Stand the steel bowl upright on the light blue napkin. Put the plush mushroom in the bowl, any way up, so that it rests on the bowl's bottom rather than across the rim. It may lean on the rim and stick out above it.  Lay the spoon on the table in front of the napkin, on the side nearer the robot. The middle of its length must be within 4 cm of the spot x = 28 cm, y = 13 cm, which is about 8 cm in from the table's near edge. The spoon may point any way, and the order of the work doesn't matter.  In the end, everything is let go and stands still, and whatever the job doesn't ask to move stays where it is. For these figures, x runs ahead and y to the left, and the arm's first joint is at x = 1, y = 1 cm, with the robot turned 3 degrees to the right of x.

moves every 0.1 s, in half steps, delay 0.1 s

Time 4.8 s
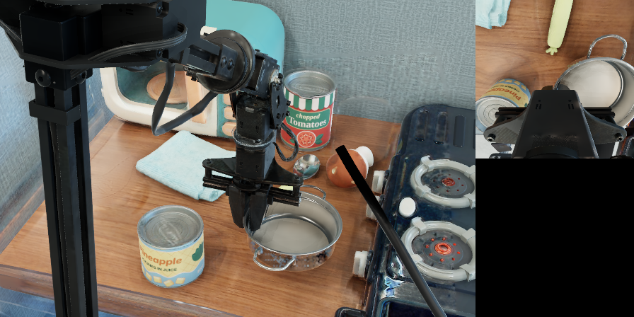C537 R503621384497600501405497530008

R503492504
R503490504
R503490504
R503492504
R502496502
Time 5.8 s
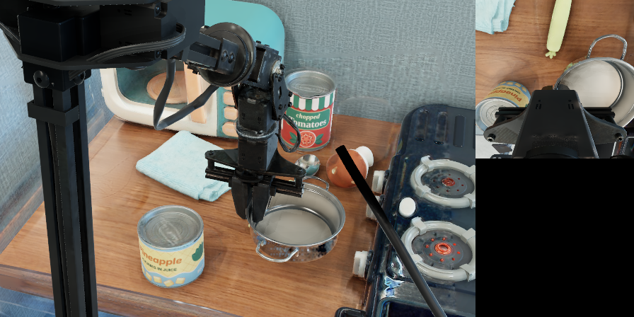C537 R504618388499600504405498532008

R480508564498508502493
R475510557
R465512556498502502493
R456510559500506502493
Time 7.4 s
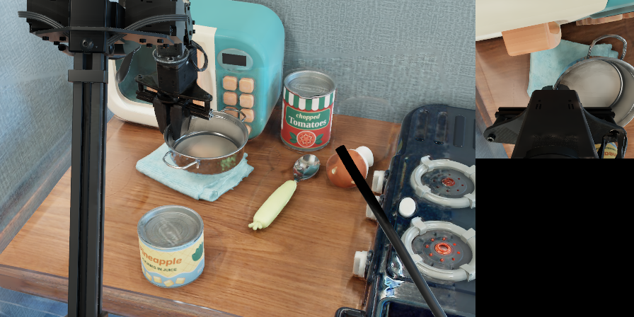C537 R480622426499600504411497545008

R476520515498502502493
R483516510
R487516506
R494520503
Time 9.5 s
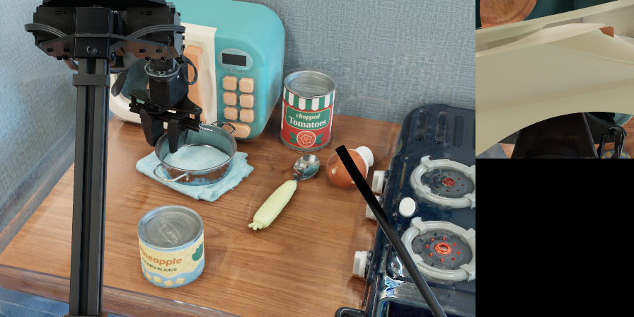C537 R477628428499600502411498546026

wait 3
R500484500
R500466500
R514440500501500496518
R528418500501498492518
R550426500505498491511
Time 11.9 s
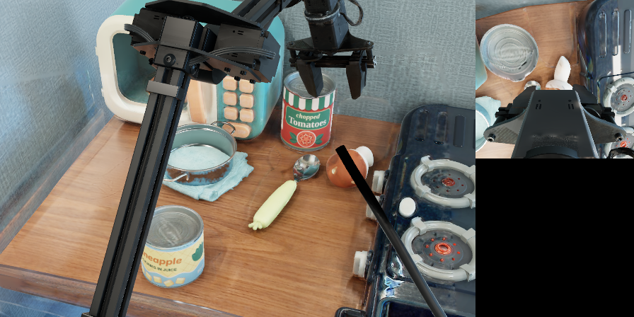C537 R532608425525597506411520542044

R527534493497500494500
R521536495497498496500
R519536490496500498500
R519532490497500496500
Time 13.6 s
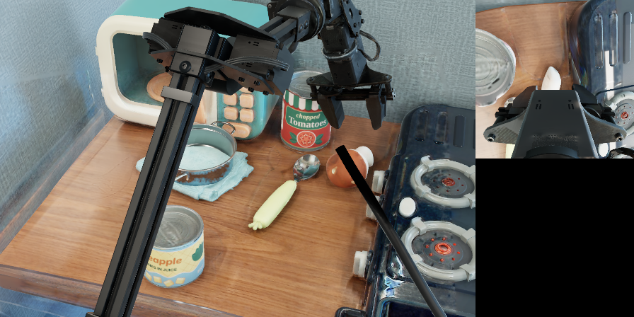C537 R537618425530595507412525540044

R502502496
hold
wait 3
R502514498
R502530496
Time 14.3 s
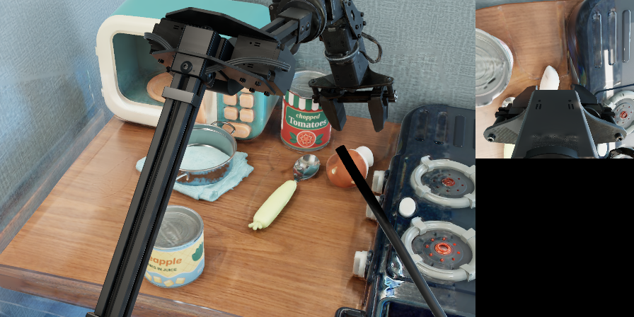C537 R537619424530595507412525540044

R505552495
R503568494
R501558496
R500544498
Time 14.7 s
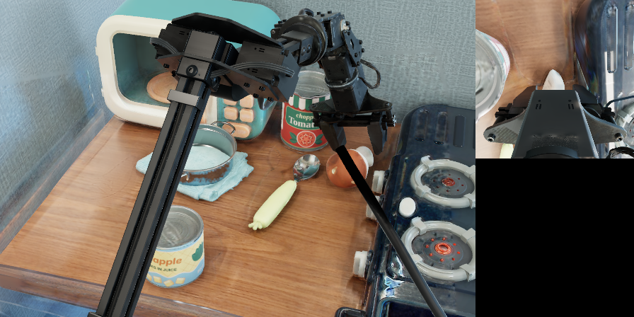C537 R538630424530595506411525539044

R500522498498500500460
R500506500498502498460
R500500502500502498470
R500498502502500500481
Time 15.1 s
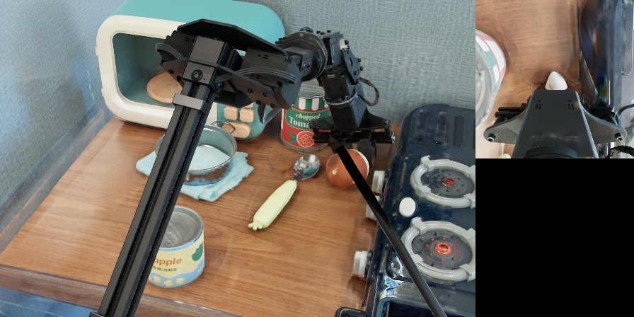C537 R538632423531595505412526539020

R498498502500500500481
R498500502500500500481
R498484502
R498470502
R500442502
R498426502
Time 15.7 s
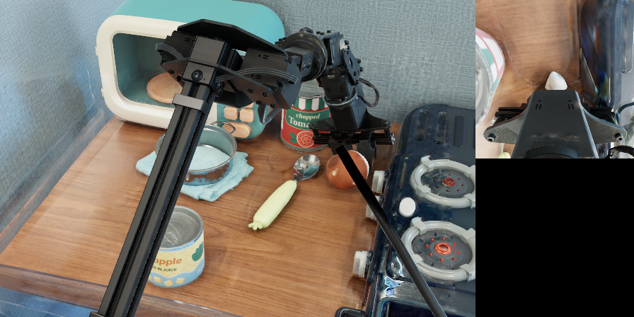C537 R538631422530595502412527540020

R499426506
R501438508506498499490
R499464506
R499484504
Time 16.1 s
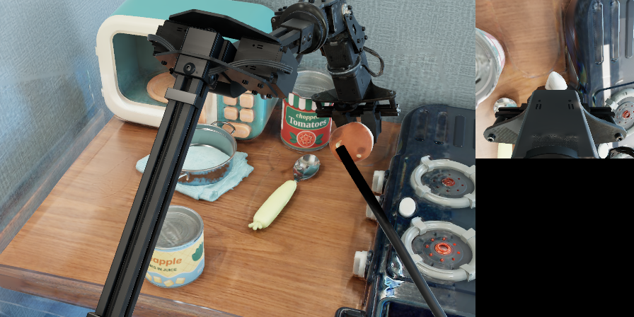C537 R538621422531595503413528540020

R499488504
R500492502
R500492502
R500494502
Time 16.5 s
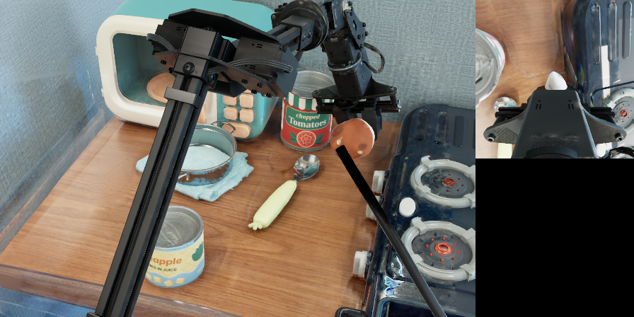C537 R538620422531595503413528540020

R500494502
hold
hold
hold
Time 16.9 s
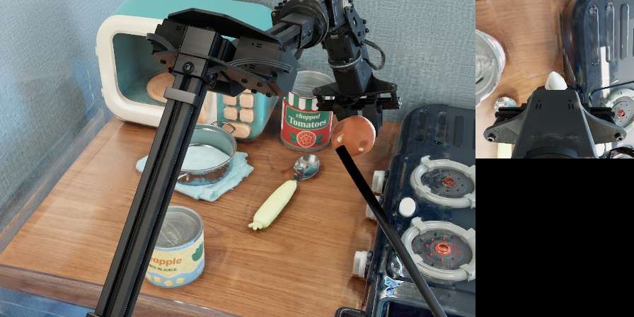C537 R538619423531595504413527540020

hold
R483498494499504504490
R467492488501506506490
R445484485503510508490
R428486483502512512490
R431488487500510512490
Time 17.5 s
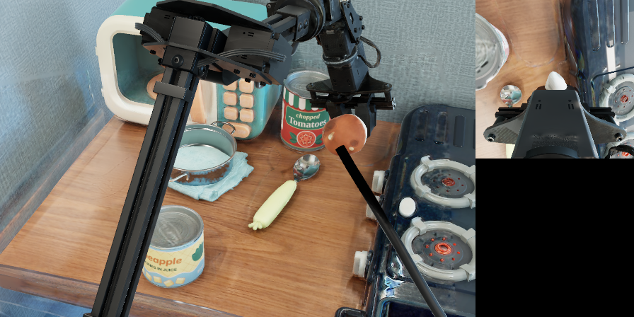C537 R533617418526597502414522547019

R424488498503508510490
R419494506503510510490
R415496505500510512490
R412500509500508514490
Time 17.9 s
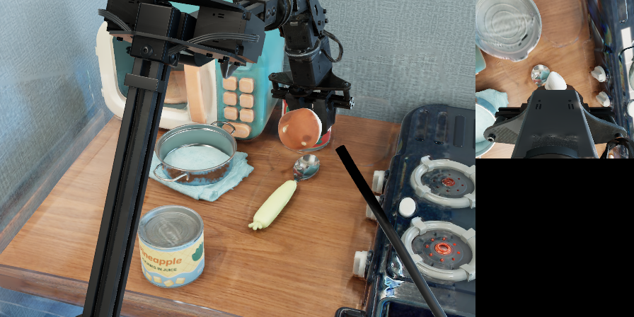C537 R519615419519598503417514554019

R412502513500508514490
R412506513498508512490
R414512513498510512490
R415520515500510512490
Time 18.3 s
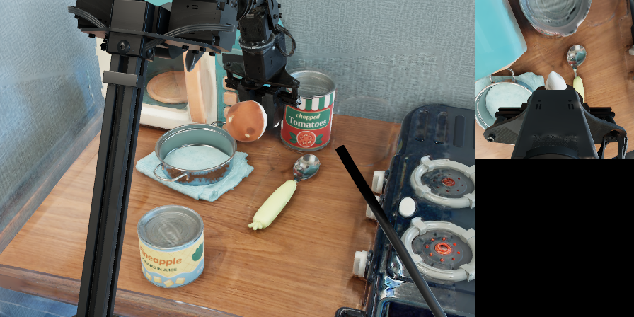C537 R504615422510599504421505561019

R420522514500508512490
R447522505497504508490
R467534502497502506490
R477544503499504506490
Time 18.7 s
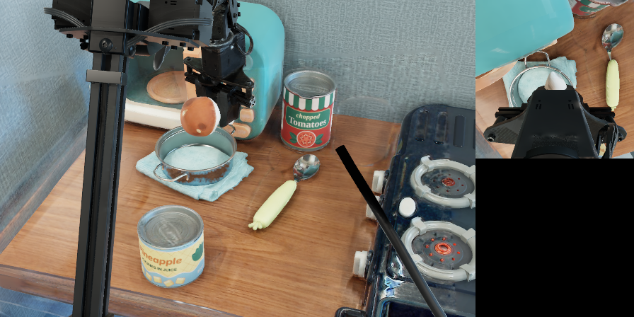C537 R494616425504600505424499564019

R484550500497506506490
R484546500496506503490
R484536500
R486528498
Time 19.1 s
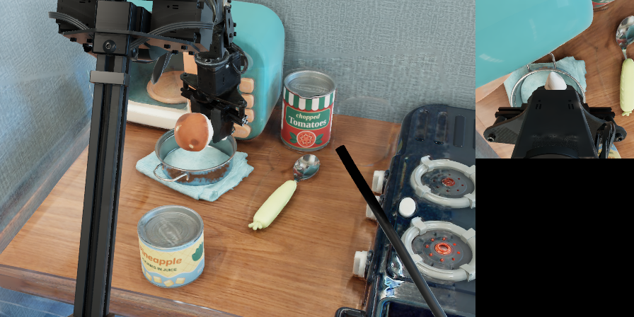C537 R492623425501600504426498567019

R490524499
R494524497
R494526497
R496526498
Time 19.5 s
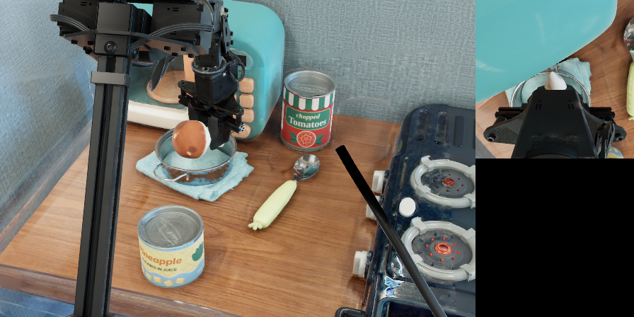C537 R492625426501600505426498567019

R496528498
R497524496
R495516495
R496512498
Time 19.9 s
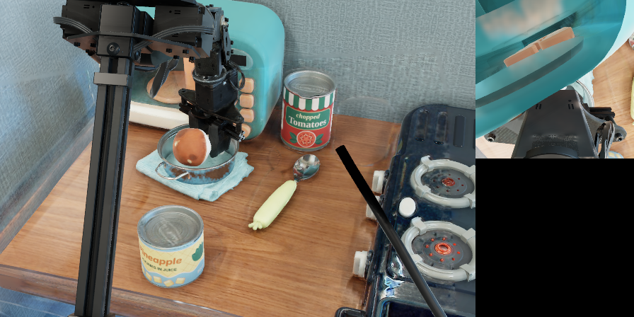C537 R492627426501600504426498567019

R496510498
R496508498
R496508498
R496508498
R498506498
R498504498
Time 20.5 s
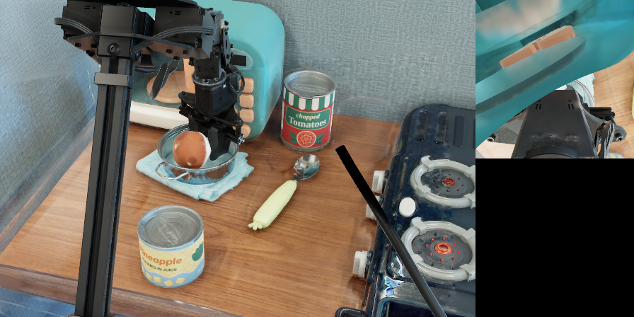C537 R492629425501600504426499567019

hold
hold
hold
R500498502502500502517
R498498502502500502517
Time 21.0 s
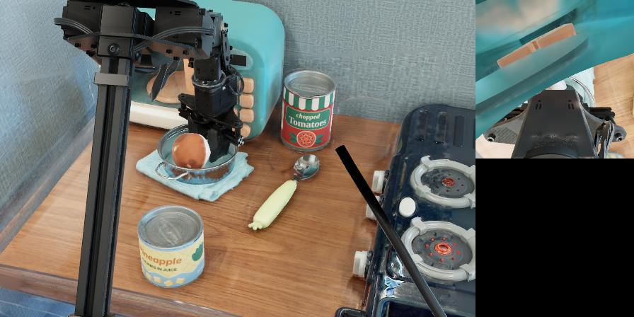C537 R491629425501600504426498567021

R502500500500500500514
hold
hold
hold
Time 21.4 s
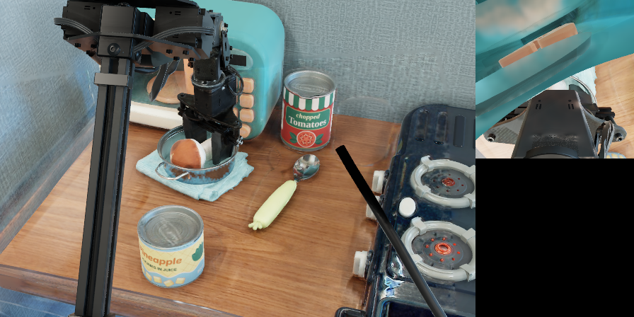C537 R491629425500600504426498567035

hold
R500482500
R500466498
R506432499502496500509
R508406497502492500509
R531424482504492499505
R551454466506490499500
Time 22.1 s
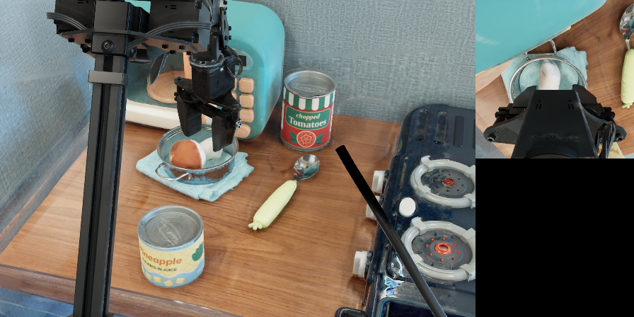C537 R491618423500600502423498563043

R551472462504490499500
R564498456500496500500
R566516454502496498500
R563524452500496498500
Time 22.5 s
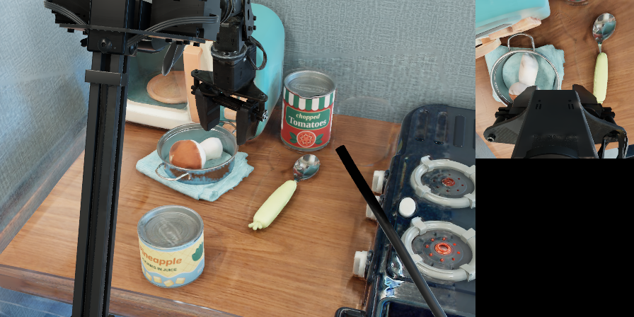C537 R500617415500600503418498557043

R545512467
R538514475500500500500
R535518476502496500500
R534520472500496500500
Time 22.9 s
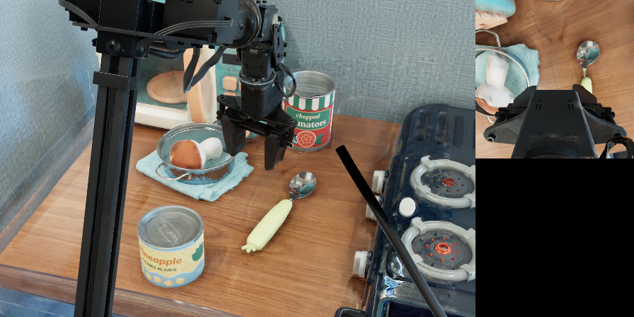C537 R506622410500600502416498554043

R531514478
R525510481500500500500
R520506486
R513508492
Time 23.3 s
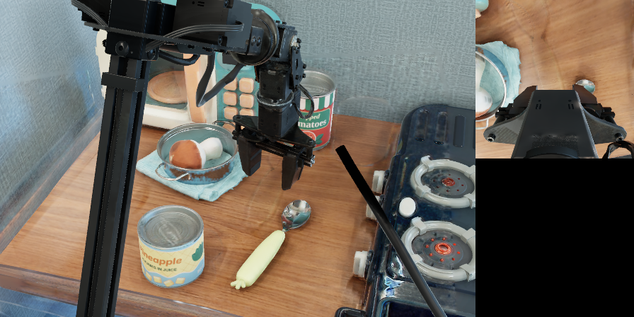C537 R510624407499600502415498553043

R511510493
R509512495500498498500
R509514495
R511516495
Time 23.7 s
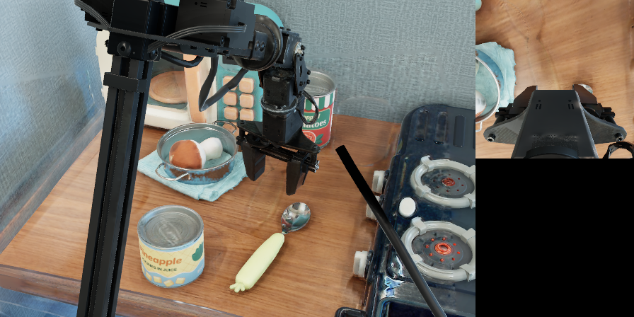C537 R511626407500600504415498552043

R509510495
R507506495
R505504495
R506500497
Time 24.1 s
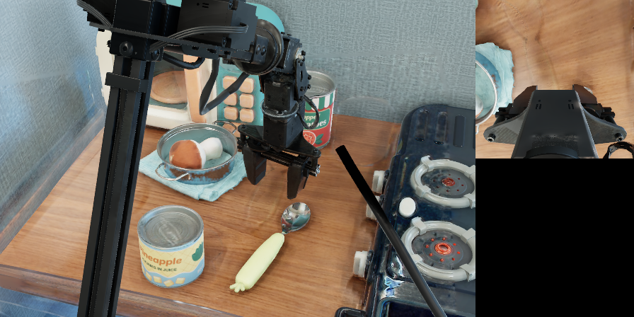C537 R511627406500600504415498552043

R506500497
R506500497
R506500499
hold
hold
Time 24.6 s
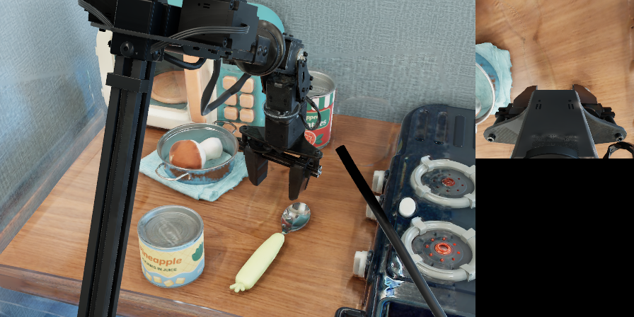C537 R511627406500600504415498553043

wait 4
R496500481
R492498465
R491496448
R491488442
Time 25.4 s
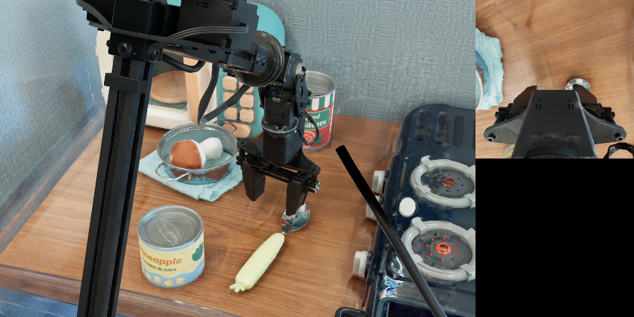C537 R510629400499600502415499552043

R490488438
R490488438
R491502442
R492512449
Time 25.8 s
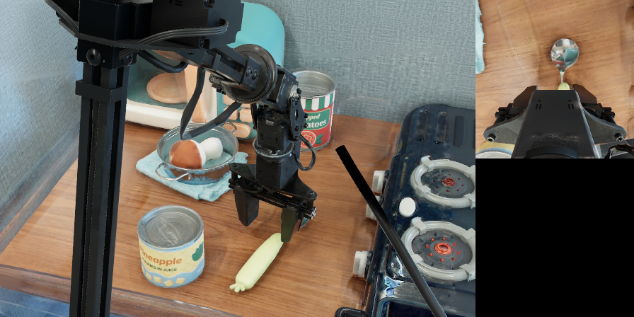C537 R508629387499600502415498552043

R494528467
R498534486
R501524496500500500460
R499510496498500502460
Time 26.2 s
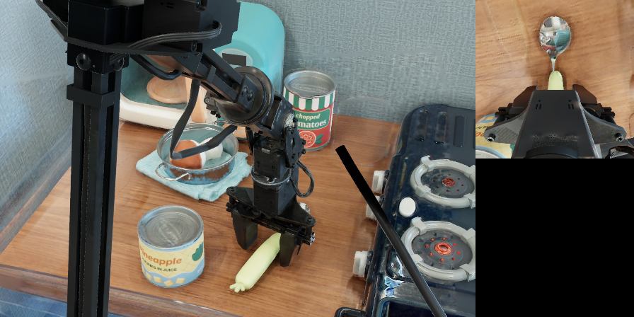C537 R508633385501600504415498552030

R499502496500500502471
R500500498500500500482
R500500498500500500482
R500500498500500500482
